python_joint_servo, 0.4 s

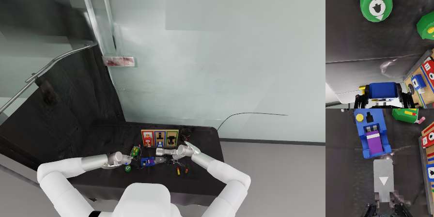R joints 81 44 -99 -95 36 30 39, 434 -61 102, 12 47 -87, 99 3 15, 19. L joints -99 56 127 -111 124 -22 14, 398 115 107, 27 -52 -81, 96 23 17, 54. Camera -41 -64 1186, 67 5 -74, 8 -100 1
right.servo_j([1.414, 0.773, -1.727, -1.665, 0.626, 0.524, 0.683])
right.gripper.move(0.019)
left.servo_j([-1.736, 0.976, 2.209, -1.938, 2.162, -0.380, 0.246])
left.gripper.move(0.054)

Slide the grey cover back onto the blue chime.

right.servo_j([1.395, 0.752, -1.723, -1.665, 0.633, 0.531, 0.656])
right.gripper.move(0.005)
left.servo_j([-1.735, 0.976, 2.207, -1.938, 2.163, -0.380, 0.247])
left.gripper.move(0.040)
